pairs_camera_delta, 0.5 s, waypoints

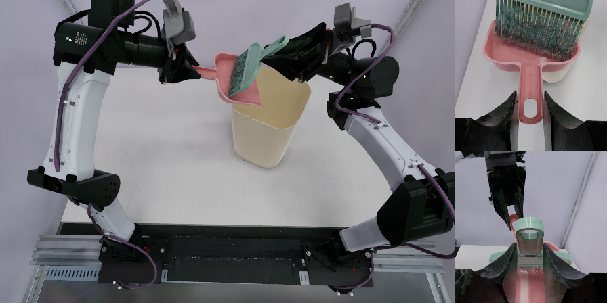R 91 -205 534, -93 -29 -24, 20 -92 32, 24. L -69 -187 584, 89 -3 46, 17 95 -26, 26. Camera 835, -1 -50 -87

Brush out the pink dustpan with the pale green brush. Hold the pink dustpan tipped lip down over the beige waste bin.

R: position x=+12 y=+4 z=+18 rotation rx=-7.9 ry=+3.3 rz=+14.4 grip=-24 | L: grip=-26
